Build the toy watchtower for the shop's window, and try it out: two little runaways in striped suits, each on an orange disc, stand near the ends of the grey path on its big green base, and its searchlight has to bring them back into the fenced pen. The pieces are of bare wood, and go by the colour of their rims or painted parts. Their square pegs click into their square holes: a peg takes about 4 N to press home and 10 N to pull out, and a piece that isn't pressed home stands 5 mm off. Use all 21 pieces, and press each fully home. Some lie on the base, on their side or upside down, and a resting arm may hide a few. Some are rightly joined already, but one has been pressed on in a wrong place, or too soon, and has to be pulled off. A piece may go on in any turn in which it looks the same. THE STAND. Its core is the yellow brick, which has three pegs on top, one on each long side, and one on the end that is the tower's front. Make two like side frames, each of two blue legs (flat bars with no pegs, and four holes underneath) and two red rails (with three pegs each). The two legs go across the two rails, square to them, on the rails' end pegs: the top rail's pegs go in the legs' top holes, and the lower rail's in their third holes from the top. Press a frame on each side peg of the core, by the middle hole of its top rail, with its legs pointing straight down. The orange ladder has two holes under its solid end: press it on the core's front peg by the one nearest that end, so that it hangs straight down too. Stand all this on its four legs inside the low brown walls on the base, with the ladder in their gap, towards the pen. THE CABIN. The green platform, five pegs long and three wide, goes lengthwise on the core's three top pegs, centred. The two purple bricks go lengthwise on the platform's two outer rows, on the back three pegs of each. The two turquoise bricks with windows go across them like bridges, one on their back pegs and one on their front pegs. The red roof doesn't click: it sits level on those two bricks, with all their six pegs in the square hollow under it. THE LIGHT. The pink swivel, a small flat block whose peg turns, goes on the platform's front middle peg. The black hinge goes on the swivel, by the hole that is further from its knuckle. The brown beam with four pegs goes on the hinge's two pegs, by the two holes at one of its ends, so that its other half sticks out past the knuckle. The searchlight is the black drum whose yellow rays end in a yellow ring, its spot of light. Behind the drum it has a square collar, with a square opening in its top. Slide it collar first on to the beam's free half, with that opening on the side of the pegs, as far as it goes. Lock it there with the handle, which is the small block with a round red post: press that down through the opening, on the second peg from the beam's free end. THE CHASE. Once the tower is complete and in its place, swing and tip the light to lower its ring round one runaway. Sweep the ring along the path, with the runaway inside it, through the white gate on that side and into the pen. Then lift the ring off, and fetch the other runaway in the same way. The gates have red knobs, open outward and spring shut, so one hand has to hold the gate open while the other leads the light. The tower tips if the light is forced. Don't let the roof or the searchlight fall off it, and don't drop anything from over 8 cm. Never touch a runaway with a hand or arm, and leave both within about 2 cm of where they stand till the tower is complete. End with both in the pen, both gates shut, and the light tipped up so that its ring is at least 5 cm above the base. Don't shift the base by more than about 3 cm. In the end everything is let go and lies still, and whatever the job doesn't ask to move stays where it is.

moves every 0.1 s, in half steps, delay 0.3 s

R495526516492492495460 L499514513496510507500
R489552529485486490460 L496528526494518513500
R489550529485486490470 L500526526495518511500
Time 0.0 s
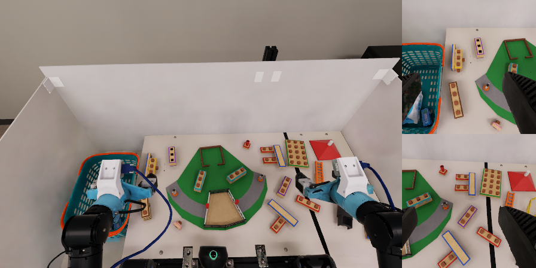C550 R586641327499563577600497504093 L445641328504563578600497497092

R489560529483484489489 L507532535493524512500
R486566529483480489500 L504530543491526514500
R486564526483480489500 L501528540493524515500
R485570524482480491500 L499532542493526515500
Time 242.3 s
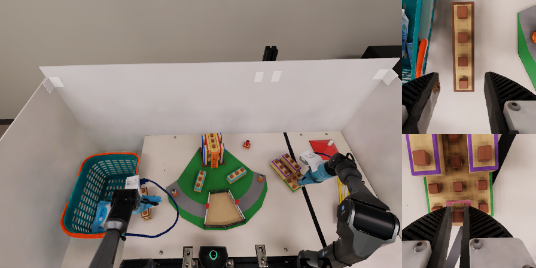C550 R608711354489597523591501541013 L438703327494597526598500521049

R500502493
R505502492498500499490
R501506494
R494510499498500503490
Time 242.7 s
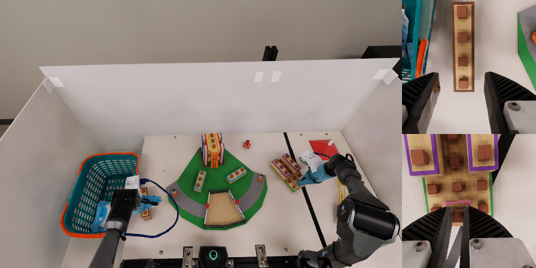C550 R608712355490597524592500540013 L438703327494597526598500521049

R492526490490500505490
R493542481481498507490
R490546475478498505490
R484546469476498504490
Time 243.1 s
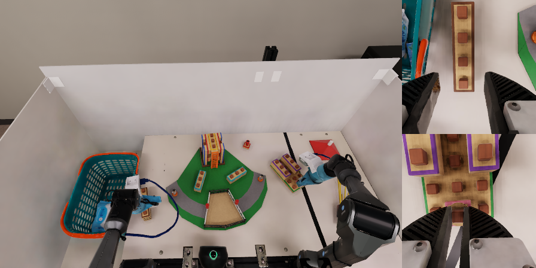C550 R608713354490597523592500540013 L438703327494597526598500521049

R485542464485500505490
R486540458494500506490
R489540460494500510490
R493538465489498514490
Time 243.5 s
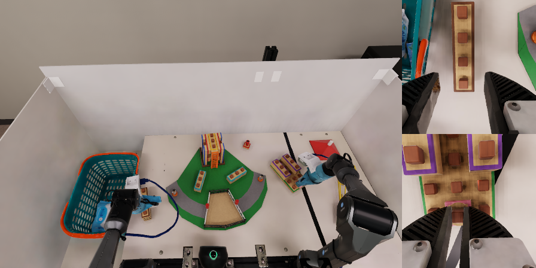C550 R608714354490597520592501540012 L438703327494597526598500521049

R496516488490498508490
R499494506497498501490
R497496505
R501500503
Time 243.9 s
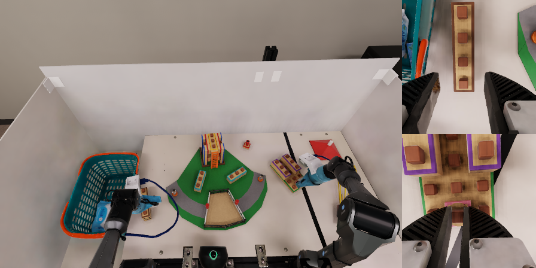C550 R608714354489596525591500540012 L438703327494597526598500521049

hold
hold
hold
R499496502 L499506497501500498490
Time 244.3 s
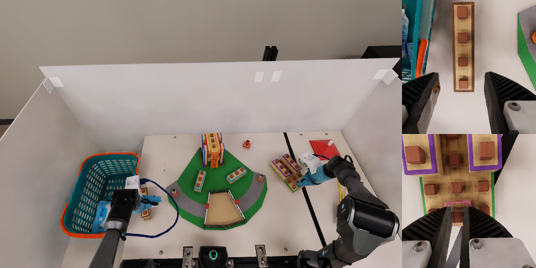C550 R608714354489597523591501541012 L438703327494596526598500521049

R501492503500500500490 L500510496501500498490
R501492503500502500514 L500510496500500500494
R501494503503500499507 L501508494
R501480503 L503506495
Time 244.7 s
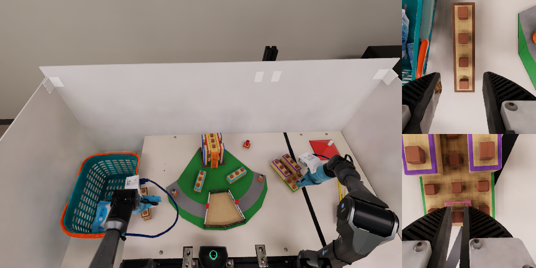C550 R608714354489597523591501541012 L438703327494596526598500521043

R501468503 L503506495
R501456503 L504506493
R501452503 L501506494
R502454504 L501504494
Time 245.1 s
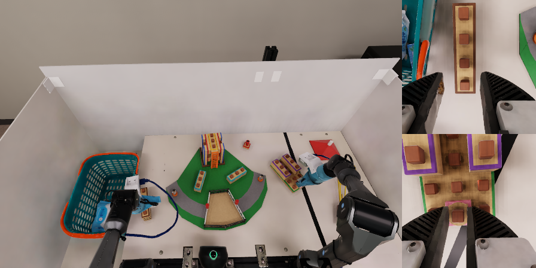C550 R608714354489597522591501540020 L437703327494596526598500521040

R503460502
R502464501
R502468501
R501468503
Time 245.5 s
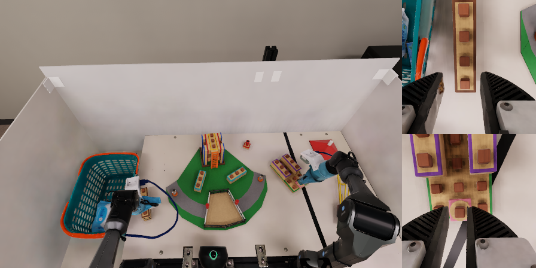C550 R608708354488597522591502541020 L437704326494597525598501521040

R502468504
R502470504
R503476502
R502482501
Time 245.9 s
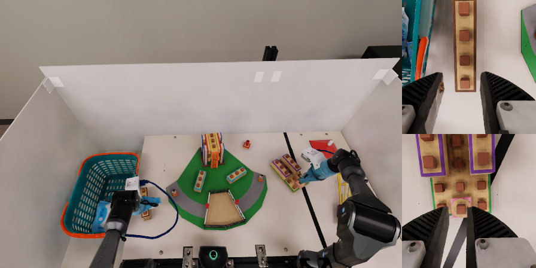C550 R608705354488597522591502541020 L437704326494597525598500521040

R502486501
R501486503
R502486504
R502486504
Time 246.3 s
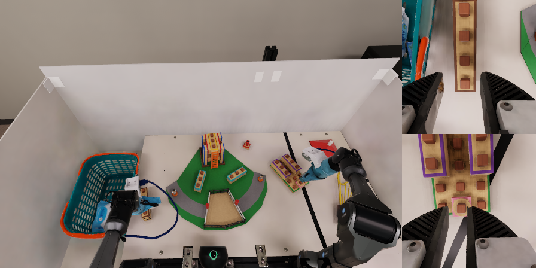C550 R608704354488597522591502541020 L437704326494596526598500521040

R501488503
R502492501
hold
hold
hold
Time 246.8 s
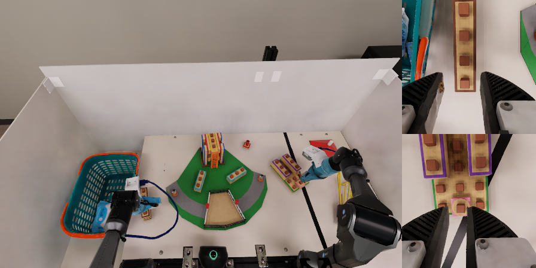C550 R608702355489597523591501541020 L438704326494596526598500521040

L500518500
L503534499
L502534501
L501532503
L498530503
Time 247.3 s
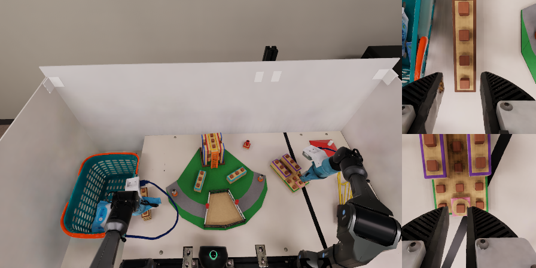C550 R608702355489597523591501541020 L438705326494596526598500521040

L499530502
L499528502
L497526501
L499524502
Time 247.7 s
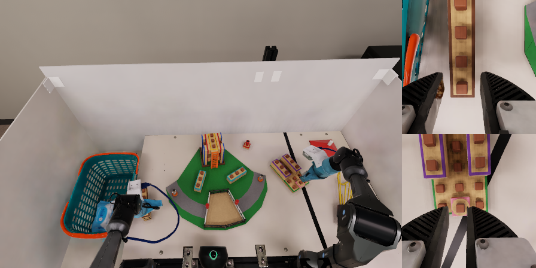C550 R608702355489597523591501541020 L438710326495596527598500521040

L497522501
L497518501
L497516501
L497512501
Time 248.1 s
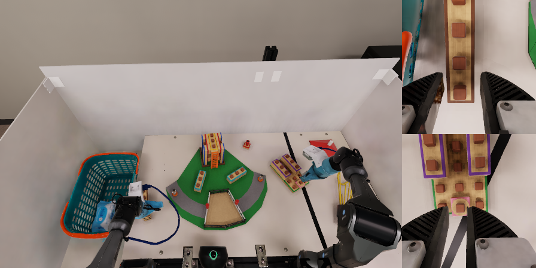C550 R608702355489597523591501541020 L438713326495596527598499521040

L496510500
L496508500
L497506498
L497506498
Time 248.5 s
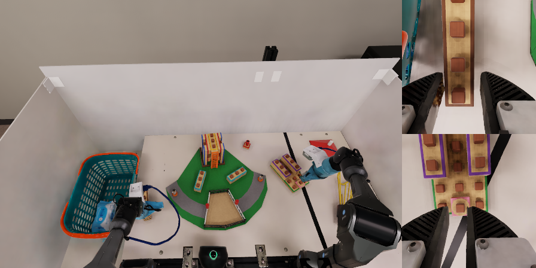C550 R608702355489597523591501541020 L439714326495596527598499522040

L497506498
L497506498497502501460
L498504499497502501460
L497502501499502502470
L500502500500502500470
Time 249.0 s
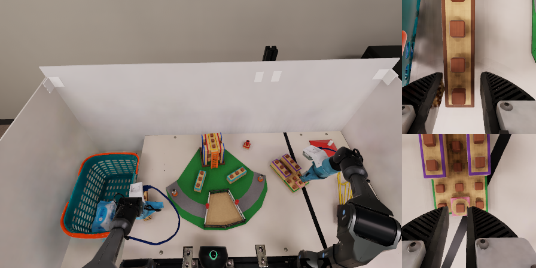C550 R608702355489597523591501541020 L438715326495596526598499521035

L500502500500500500470
hold
hold
hold
hold
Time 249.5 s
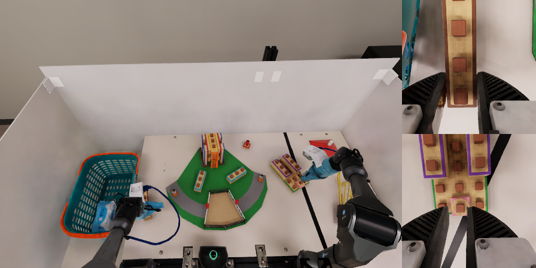C550 R608702355489597523591501541020 L438715326495596526598499521031

L500476500500508500490
L499452502500514500490
L501444498500528500490
L507440500503538499490
L511448497504546498490
L514454497504548498490
L519460496504548498490
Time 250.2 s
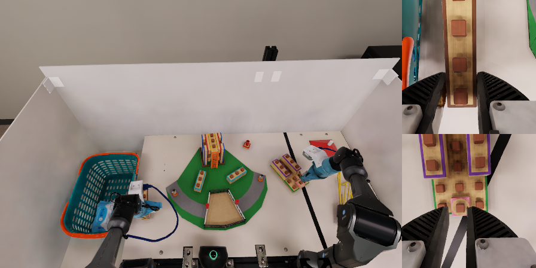C550 R608702355489597523591501541019 L438710326497597525600501508031

L524464496504550498490
L530468493504550498490
L536470492504550498490
L542474489504550498490
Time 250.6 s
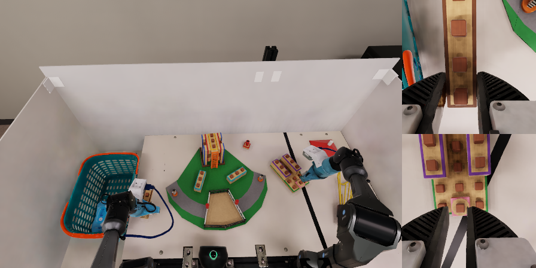C550 R608702355489597523591501541019 L439707325503597525599501483031

L546476487504550498490
L553480484503550495490
L556482483503550495490
L553486484503550495490
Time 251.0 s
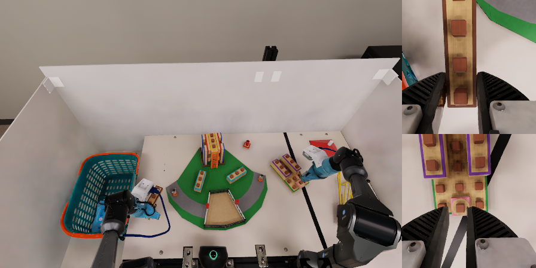C550 R608702355489597523591501541019 L443705324510597522590501457031

L548488483502550497490
L541494483502550497490
L536498485500552496490
L530506486500552496490
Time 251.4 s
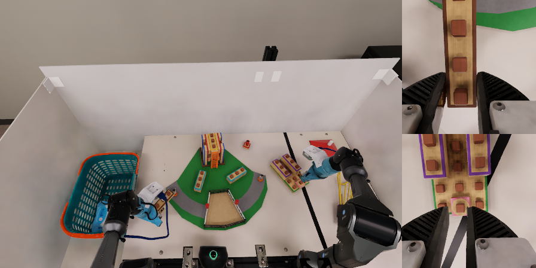C550 R608702355489597523591501541019 L450705322516597519575501434031

L526514485498550496490
L522520488498550496490
L519524488498550496490
L516522493500538496490
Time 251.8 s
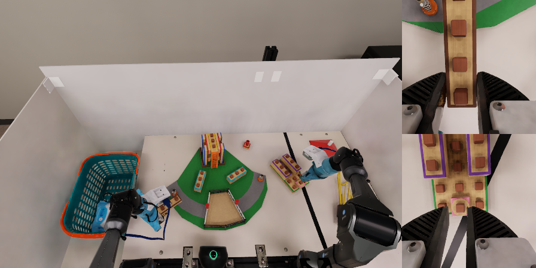C550 R608702355489597523591501541019 L454706321521597515553502415031

L514520497501524494490
L510514499501514494490
L509512501500510496490
L509510501500508496490
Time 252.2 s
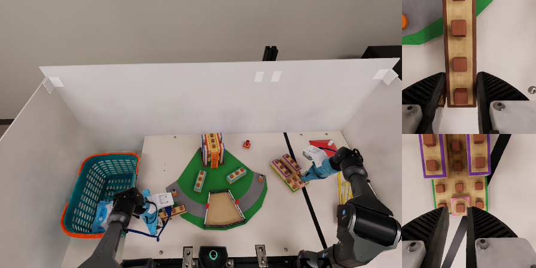C550 R608702355489597523591501541019 L456711319524597507529500404031

L510510499500508496490
L510510499500508496490
L510504499500504496490
L508500498
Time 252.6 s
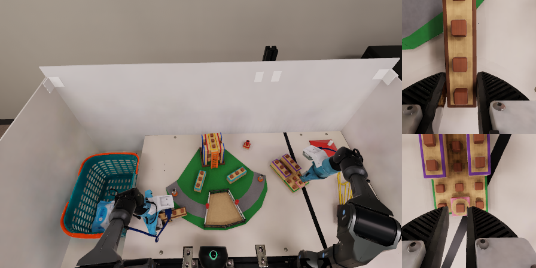C550 R608702355489597523591501541019 L456714319525597505523500403031

L508500498
L508500498
L508500498
L508500498
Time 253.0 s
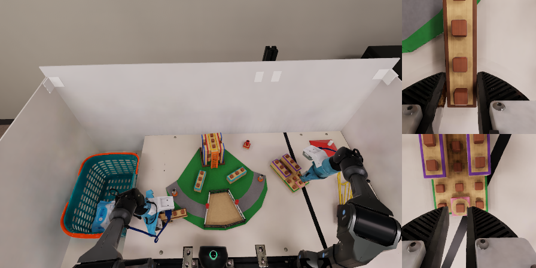C550 R608702355489597523591501541019 L456715319525597505519500402031

L508500498
L507500497
L505500496
L504500498
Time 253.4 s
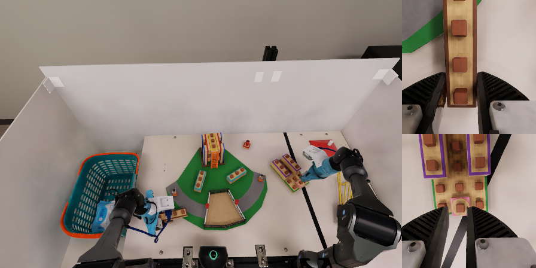C550 R608702355489597523591501541019 L456715319525597505519500402031

L504500498
L504500498
hold
hold
hold
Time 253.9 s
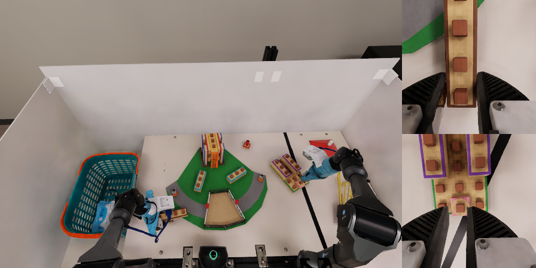C550 R608702355489597523591501541019 L457715319526596506521500402031

R476482501494506499530 L499500497500502500514
R453464504489510498530 L499500497500502500513
R451462502490510496519 L501500498500502500511
R442464499492510495500 L492478505505498503500
R434468499493512493500 L486460508510494506500
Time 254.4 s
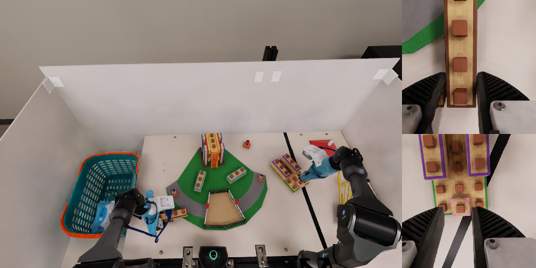C550 R607701355490597523592501539038 L457715319527596505521500402036

R425466503492516490500 L483444508512492507500
R450476501494512494500 L484456507509494508500
R447484502497512493500 L470452510512490510500
R438492501500510493500 L455446515516484512500
